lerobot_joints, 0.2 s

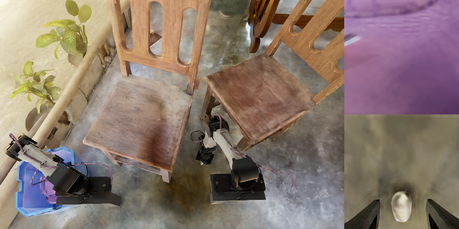R joints 11 210 105 12 -1 34, 234 -259 18, -3 1 -100, -39 -92 1, 47. L joints 59 189 89 3 3 -44, 142 533 110, -2 -14 -99, 97 23 -5, 5. Camera -134 -44 1367, 47 -1 -88, -2 -100 0
{"right_j1.pos": 11.3, "right_j2.pos": 209.7, "right_j3.pos": 105.5, "right_j4.pos": 12.4, "right_j5.pos": -0.7, "right_j6.pos": 34.4, "right_grip.pos": 52, "left_j1.pos": 59.4, "left_j2.pos": 188.9, "left_j3.pos": 88.6, "left_j4.pos": 3.2, "left_j5.pos": 3.2, "left_j6.pos": -43.9, "left_grip.pos": 6}

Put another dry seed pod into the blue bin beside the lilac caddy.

{"right_j1.pos": 11.1, "right_j2.pos": 209.7, "right_j3.pos": 105.1, "right_j4.pos": 12.5, "right_j5.pos": -1.0, "right_j6.pos": 34.2, "right_grip.pos": 51, "left_j1.pos": 59.4, "left_j2.pos": 188.9, "left_j3.pos": 88.6, "left_j4.pos": 3.2, "left_j5.pos": 3.2, "left_j6.pos": -43.9, "left_grip.pos": 23}
